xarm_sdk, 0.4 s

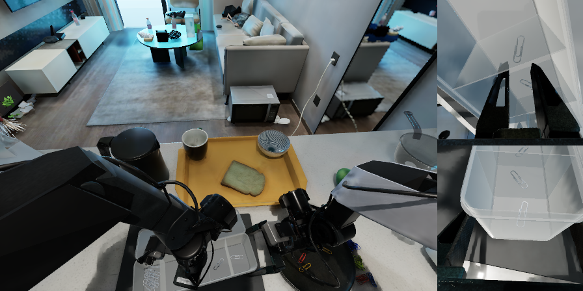R 298 -34 33, -19 91 -37, 98 22 1, 79. L 273 87 41, 1 -1 -100, 98 -21 1, 19. Camera 170 37 573, 68 -1 -74, 0 -100 0
right.set_servo_cartesian([298.4, -33.8, 33.0, 177.9, -68.2, 104.4])
right.set_gripper_position(661)
left.set_servo_cartesian([272.7, 86.8, 41.1, 179.3, 0.7, 78.1])
left.set_gripper_position(161)

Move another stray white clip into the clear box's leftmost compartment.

right.set_gripper_position(524)
left.set_servo_cartesian([272.4, 87.1, 37.4, 179.1, 0.7, 78.4])
left.set_gripper_position(163)
